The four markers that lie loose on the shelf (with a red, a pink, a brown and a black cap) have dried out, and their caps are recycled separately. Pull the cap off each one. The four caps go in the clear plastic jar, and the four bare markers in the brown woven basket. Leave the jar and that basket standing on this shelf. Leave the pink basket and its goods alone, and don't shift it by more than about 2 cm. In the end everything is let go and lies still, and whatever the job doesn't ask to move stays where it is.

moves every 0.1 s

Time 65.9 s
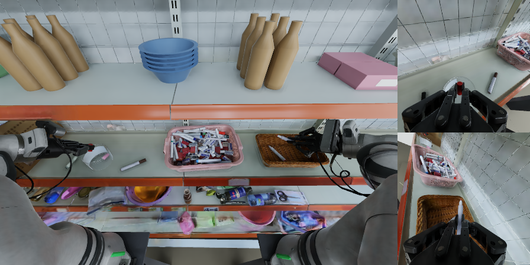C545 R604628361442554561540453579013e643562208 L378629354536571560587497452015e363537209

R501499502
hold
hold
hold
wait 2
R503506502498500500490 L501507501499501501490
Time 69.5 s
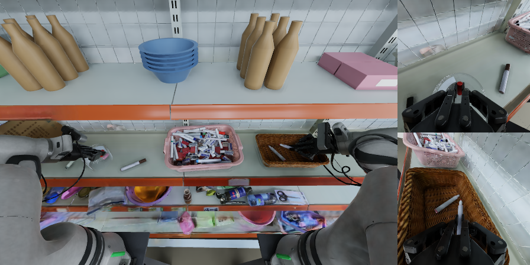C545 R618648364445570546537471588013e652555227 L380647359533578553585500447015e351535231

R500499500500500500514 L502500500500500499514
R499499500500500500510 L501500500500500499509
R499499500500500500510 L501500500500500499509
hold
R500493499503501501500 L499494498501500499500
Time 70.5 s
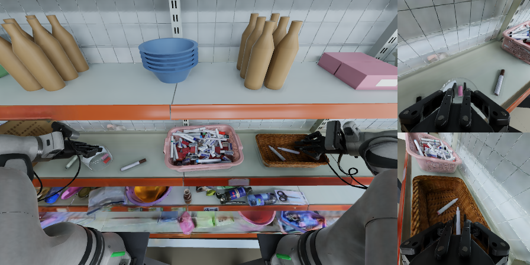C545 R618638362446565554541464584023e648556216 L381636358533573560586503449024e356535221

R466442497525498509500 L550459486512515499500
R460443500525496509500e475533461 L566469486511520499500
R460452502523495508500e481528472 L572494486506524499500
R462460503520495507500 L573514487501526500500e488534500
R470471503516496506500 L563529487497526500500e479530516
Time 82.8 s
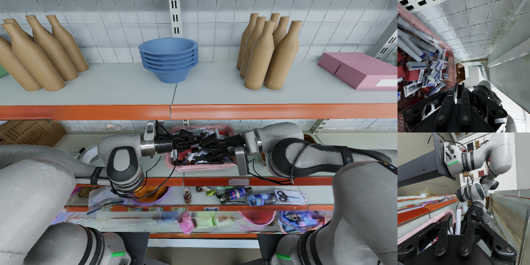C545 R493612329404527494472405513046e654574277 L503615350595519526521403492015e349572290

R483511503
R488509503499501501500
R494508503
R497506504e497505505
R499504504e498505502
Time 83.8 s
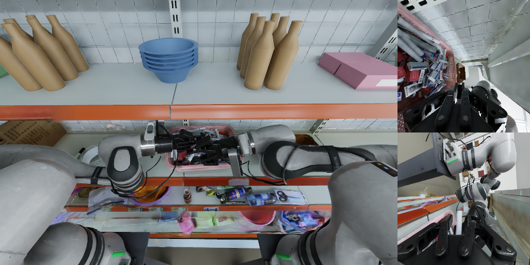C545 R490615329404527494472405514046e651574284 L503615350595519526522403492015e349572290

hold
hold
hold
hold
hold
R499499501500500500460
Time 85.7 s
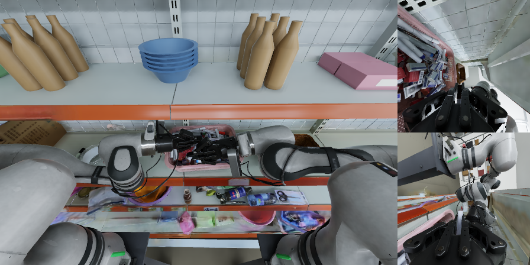C545 R489615330404527496473405514014e651575285 L503615351595519526522403491015e350572291

R491499477 L509501520
R489499471 L510501522
R489498467499496499490 L509500522
R488497465499495499490 L508499521
R495499478 L506499515
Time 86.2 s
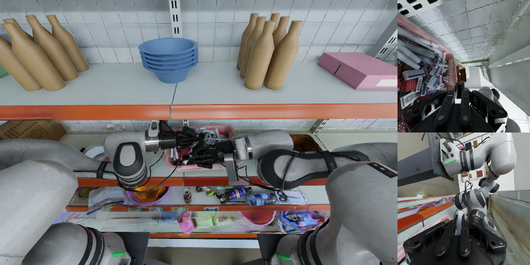C545 R485613324403524495475404513014e649573289 L505616355595519525523403490015e352573295

R502505488e500488503 L504498510
R512508499498502496490e505487493 L495498508499499500490
R519510506497505496490 L486499508500499502490
R532513519494509495490 L471501510503499506490
R542515528492513494490 L457504510506499509490
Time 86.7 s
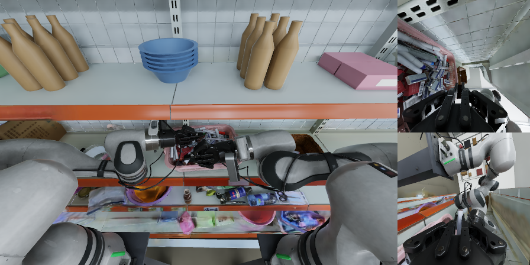C545 R488613327403525498475405517014e651572286 L503616359594520527524403489015e351572293

R557517537489517493490 L438508510509499514490
R566519542487520492490 L425512508512498518490
R575519543485522493490 L417513504513498520490
R579518540484522493490 L415514499513499522490
R581515536484522494490 L416515494513499522490
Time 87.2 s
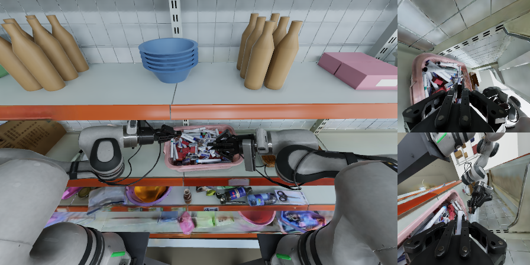C545 R512619347408531522478410537014e656567267 L476621365588532536542412477015e344565272

R582512531483522495490 L417515492513499522490e494469420
R583511526483521496490e502473433 L419516490512499521490e500474421
R584510521483521497490e498474434 L419516489512499521490
R587511516484522498490 L420515487512499521490
R588512513484523499490 L420514484512499521490
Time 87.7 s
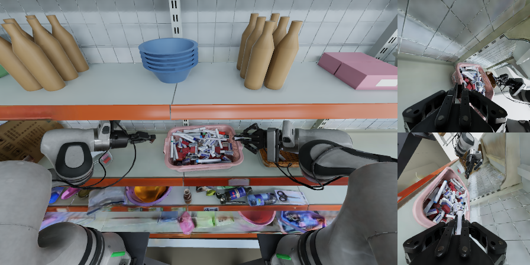C545 R544621360418538544493418557014e657561244 L444627366576545547562430465015e343558244

R589512507484523500490 L420511481511498523490
R589513503483523500490 L420509479511498524490
R589512498483524500490 L420505478509499525490e529471438
R589511494482525500490 L421503477508499527490e531469443
R587510488482525499490e476454459 L421500476506499528490
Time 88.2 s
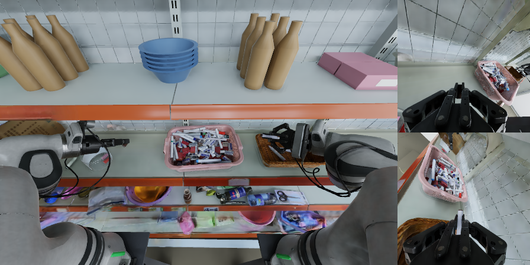C545 R578624364435544562516429568014e651554224 L412630362559555559581457460015e351553221

R587508485482526499490e474449466 L422499476504499529490
R579508482483524499490 L428500476501500528490
R572508480484523498490 L433503477499500527490
R559508480485519498490 L444505479498501524490
R548508481486516498490 L451507482497501521490e515471493
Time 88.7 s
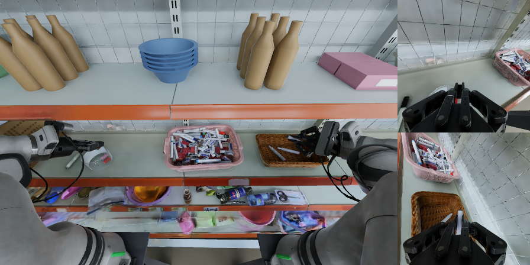C545 R607625360455554571538440570014e643543213 L386628357538566564591486461015e360543210

R535508484489512499490 L464507486496501516490
R525508486491509499490e489470502 L473506489496501512490
R515506489493506499490 L484505491496501508490
R509504491495503499490 L491505491496501506490
R505503493496502498490 L495505491497501504490
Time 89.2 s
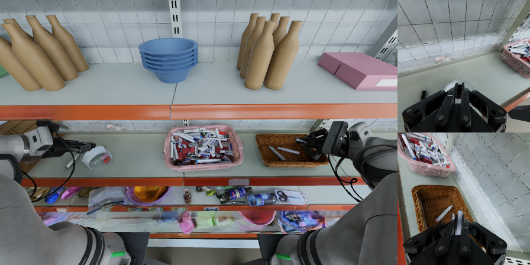C545 R614626358461559571545445570014e641536213 L379629356531570564592495460015e362540209

R504503493497501498490 L496504492497501503490
R503503494497501498490 L497504492497501503490
R503503494497500498490 L497504492497501503490
R502502494 L497503493497500503490
R501501495 L498502495
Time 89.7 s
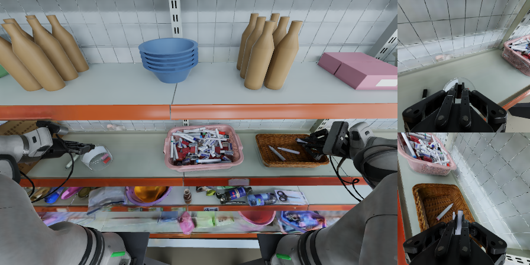C545 R615627357462560570545446571014e640535214 L377630355530572562591497460015e362539209

R499501496 L500501496
R498500497 L502500498
R498500498 L503500499
L503499500
hold
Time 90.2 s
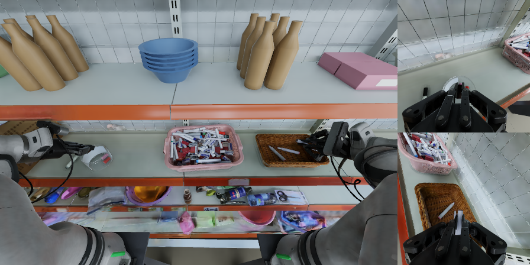C545 R615627356462562569544446572014e640533214 L378630354529573561591497460015e363537210

hold
hold
hold
hold
hold
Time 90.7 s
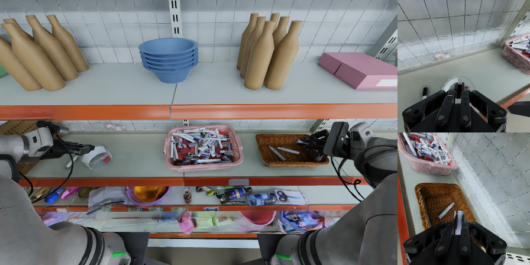C545 R615627356462562569545447572014e639533214 L378630354529573561592497460015e363537210

R499499502
hold
hold
hold
hold
hold
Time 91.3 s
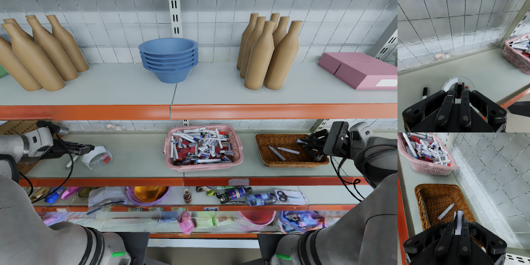C545 R615627356462561569545447572014e640533213 L378630354529573561592497460015e363537210

hold
hold
hold
R501501500
R500509502498501501490 L501507503500501500490
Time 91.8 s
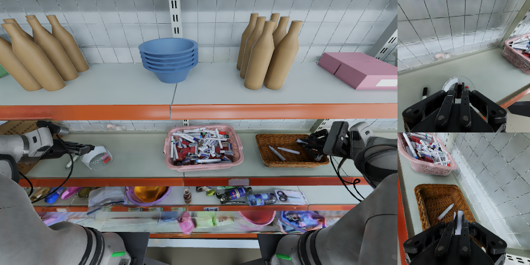C545 R614627357462561569545447572014e640533213 L378630354529573561592497460015e363537210

R498517504495502502490 L501514506499502501490
R496528507491503503490 L503525509498502502490
R495536510488504504490 L503533512497503502490
R496538512486505503490 L502536515496503503490
R499538512486505502490 L500536515496503503490
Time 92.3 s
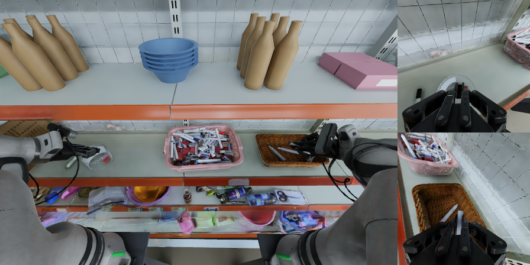C545 R611636359458565563549457576014e645533225 L380638356529576558590498457015e358538216

R502533510487506500490 L498532514496502504490
R505529507488506499490 L497529511497502504490
R507522504491506499490e502484539 L496523508498501503490e487505524
R509516502493505498490e500486528 L495518506e490505517
R511509501496505498490 L495512504
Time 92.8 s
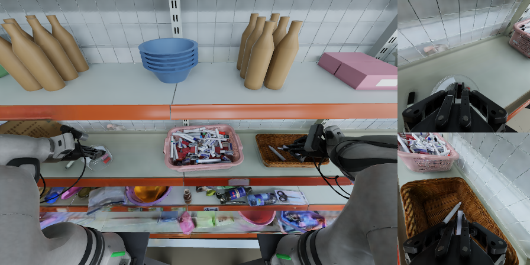C545 R608645362457570556552468579014e649531239 L381646359528579555589499455015e352540226

R511504500498504497490 L495508503
R510501500499503497490 L497506503
R509500500499503497490 L497505504
R508500500499503497490 L498505504
R508500500499503497490 L498505504
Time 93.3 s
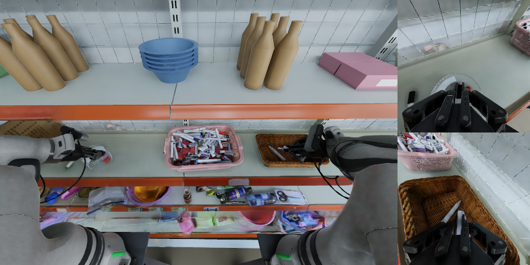C545 R609646362457571556553469579014e649531240 L380647359527579555590500456015e352540226

R507500500499502497490 L499504504
R505500500499501497490 L499503504
R503500500 L500501503
hold
hold
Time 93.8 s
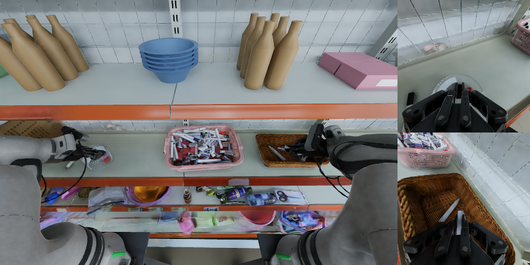C545 R611646362461573556553468579014e648528242 L380648360528579555589500455015e351540228

hold
hold
hold
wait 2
R499499500501500501514 L500500499500500500514
R499500500501500501509 L500500499500500500509
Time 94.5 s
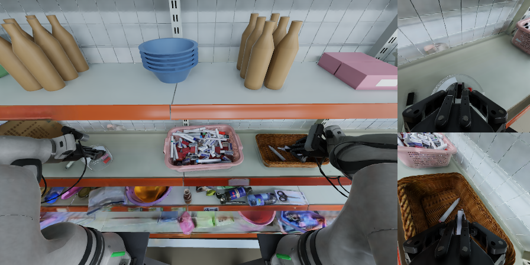C545 R611646362461573556553468579017e648527243 L380648360528579555589500455018e351541228

R499500500501500501509 L500500499500500500509
R498499500
R499492500503501502500 L499493497
R500485498504501502500 L498484496501500499500
R500473496507501503500 L495470495504500498500
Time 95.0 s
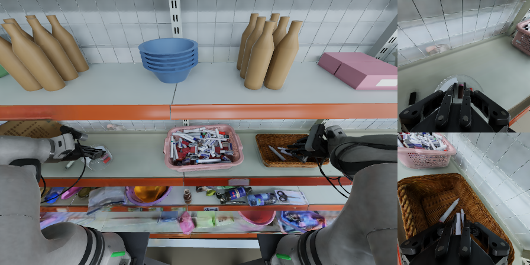C545 R612645362461572558554467577023e648528239 L379646360528578557590500456023e352541225

R500462495510501504500 L494459493506501497500
R492453497514498505500 L482452494510501495500
R485447499517495506500 L471449495513502492500
R477450504518491507500 L454458501515501489500
R472453508519489507500 L443466508518501486500
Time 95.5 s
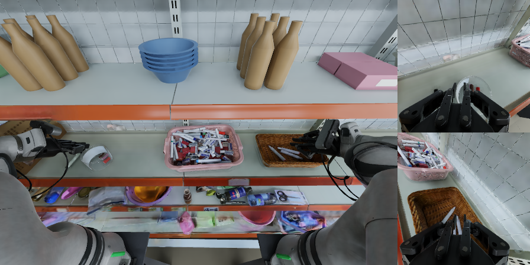C545 R610630361457560567555459573023e645536221 L365631359529569566591500459023e359544211

R472463511518488507500 L439491513514497489500
R472471512516489506500e499564470 L440513518509493491500
R477479510512490505500 L458528515499492497500e480511523
R482485508509492503500 L472536509490492502500e474473539
R489492504506494502500 L483531504486493506500
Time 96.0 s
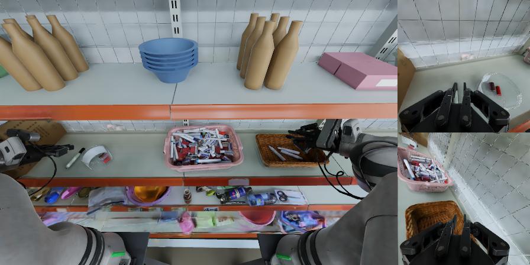C545 R602621364448547571551450570023e644552212 L346637361526563574596495471023e359558208

R494497502503495501500 L485525497483494508500
R496500499501496500500 L487517492484496509500
R497502498501496500500 L487512489486497508500
R497502497500497500500 L489507490490498507500
R497502497500497500500 L492504492493499505500
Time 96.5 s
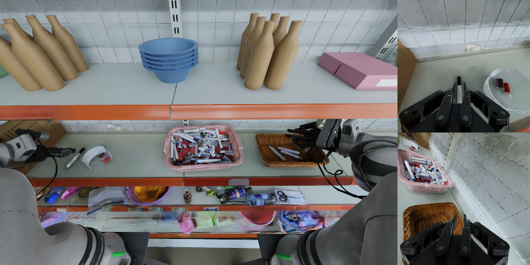C545 R602620365446545571550449570023e644555211 L343643361519572566597497476023e354547218

R497501497 L495502494495499504500
R498500498 L497501496496500503500
L498500497497500502500
L499499498497500502500
L499499498
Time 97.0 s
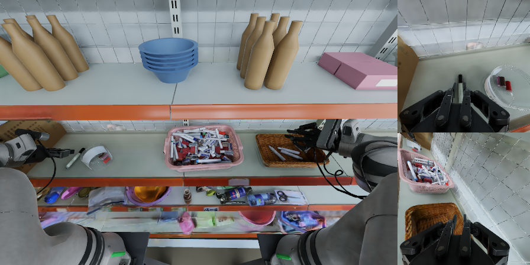C545 R601621364445545570549449571023e644556210 L341644360516575565597499477023e354543220

hold
hold
L501500498
L502500499
L502500499
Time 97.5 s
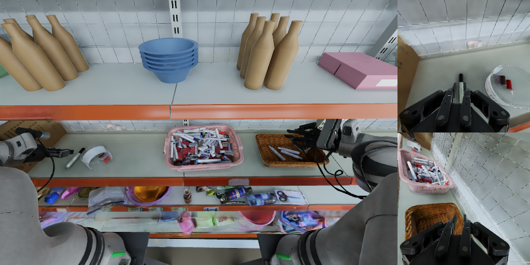C545 R601621364445545570549449571023e644556210 L341644359515577563597500477023e354540222

L502500500
hold
hold
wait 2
L501504507501500499523
L502508512501500499523
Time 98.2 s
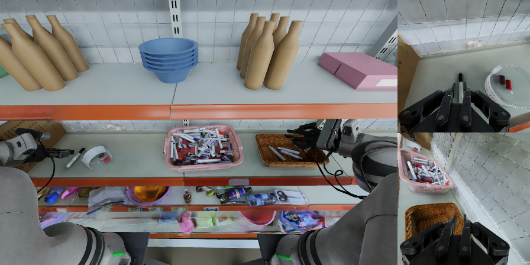C545 R601621364445545570549449571023e644556210 L341644359515576563597499477030e353540223

L504516520501500499520
L504522527501500500511
L502524531
L500524532
L498521529
